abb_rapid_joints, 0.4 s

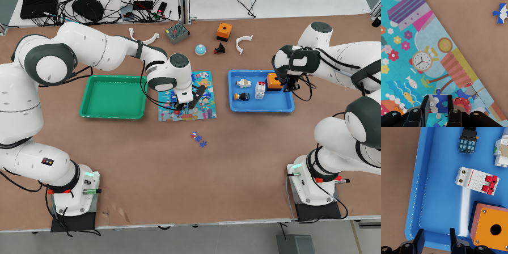R joints -36 -24 52 -157 30 137 -107, 370 -449 152, 0 0 -100, 99 14 0, 36. L joints -17 38 -39 -114 39 140 43, 353 33 48, 2 0 -100, -83 56 -2, 26. Camera -233 9 1076, 41 0 -91, -4 -100 -1
T_ROB_R: MoveAbsJ [-36.4,-24.1,52.1,-157.1,29.7,137.4,-107.1], vmax, fine, tool0;
T_ROB_R: g_MoveTo 35.9;
T_ROB_L: MoveAbsJ [-17.3,38.0,-39.0,-113.9,38.6,140.0,43.5], vmax, fine, tool0;
T_ROB_L: g_MoveTo 26.0;

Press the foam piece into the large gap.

T_ROB_R: g_MoveTo 36.3;
T_ROB_L: MoveAbsJ [-8.1,45.9,-44.5,-107.4,44.2,134.5,90.3], vmax, fine, tool0;
T_ROB_L: g_MoveTo 15.3;
